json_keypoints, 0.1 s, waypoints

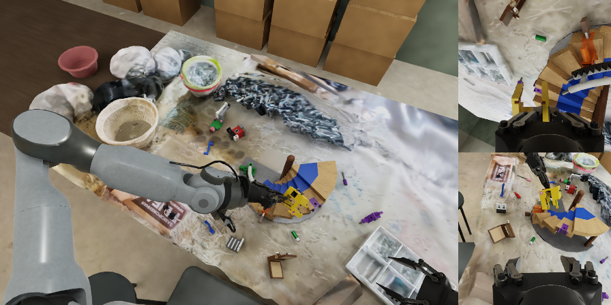R 390 -332 247, 26 67 -70, 96 -14 23, 69. L 490 -49 190, 49 -62 -61, 51 77 -38, 11. Camera 135 -39 949, 47 23 -85, 44 -90 0
{"right": {"points": [358.1, -412.7, 330.4, 346.9, -326.3, 236.7, 432.8, -338.7, 257.4]}, "left": {"points": [431.4, 25.4, 263.4, 498.2, -37.5, 184.5, 482.6, -61.4, 196.3]}}

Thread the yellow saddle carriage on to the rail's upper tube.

{"right": {"points": [357.4, -421.5, 333.3, 347.0, -336.0, 238.6, 433.0, -348.7, 260.0]}, "left": {"points": [457.5, -61.2, 311.4, 505.0, -65.6, 200.8, 508.7, -84.8, 205.0]}}
